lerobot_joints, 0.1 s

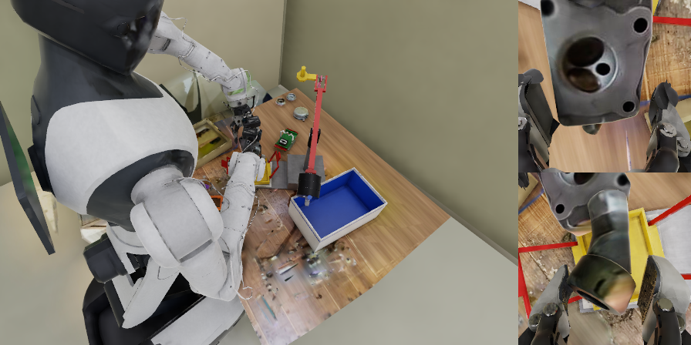R joints -81 -79 52 -110 -77 -2 62, 359 50 111, 46 53 -71, 70 -71 -8, 62. L joints -3 -51 35 -77 57 -44 9, 416 170 92, -9 -48 -87, -95 29 -6, 85. Camera -6 -477 919, 35 47 -81, 80 -60 0
{"right_j1.pos": -81.2, "right_j2.pos": -79.2, "right_j3.pos": 51.6, "right_j4.pos": -110.3, "right_j5.pos": -76.8, "right_j6.pos": -1.6, "right_j7.pos": 61.5, "right_grip.pos": 52, "left_j1.pos": -3.4, "left_j2.pos": -51.1, "left_j3.pos": 34.7, "left_j4.pos": -76.6, "left_j5.pos": 57.4, "left_j6.pos": -43.8, "left_j7.pos": 9.1, "left_grip.pos": 71}

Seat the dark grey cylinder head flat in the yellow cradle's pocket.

{"right_j1.pos": -87.7, "right_j2.pos": -75.0, "right_j3.pos": 53.4, "right_j4.pos": -117.1, "right_j5.pos": -78.0, "right_j6.pos": 1.5, "right_j7.pos": 60.0, "right_grip.pos": 18, "left_j1.pos": -4.8, "left_j2.pos": -55.6, "left_j3.pos": 36.3, "left_j4.pos": -78.0, "left_j5.pos": 55.6, "left_j6.pos": -42.3, "left_j7.pos": 8.6, "left_grip.pos": 36}
